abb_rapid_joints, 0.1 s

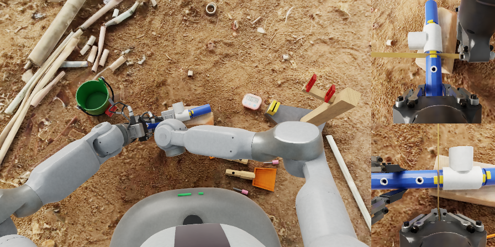R joints -7 83 -72 69 123 -20 60, 417 61 72, 22 0 -97, 22 -97 5, 2. L joints 33 -44 38 -83 -7 20 20, 460 136 95, 39 -39 -83, -92 -25 -31, 32. Camera 148 25 1255, 26 0 -97, -2 -100 0
T_ROB_R: MoveAbsJ [-7.0,83.4,-72.0,69.0,122.7,-19.8,60.2], vmax, fine, tool0;
T_ROB_R: g_MoveTo 1.9;
T_ROB_L: MoveAbsJ [32.8,-44.3,37.7,-83.2,-7.2,20.2,19.8], vmax, fine, tool0;
T_ROB_L: g_MoveTo 31.9;

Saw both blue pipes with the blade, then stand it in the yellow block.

T_ROB_R: MoveAbsJ [-8.4,82.3,-72.9,71.1,121.8,-17.9,60.5], vmax, fine, tool0;
T_ROB_R: g_MoveTo 0.0;
T_ROB_L: g_MoveTo 0.0;
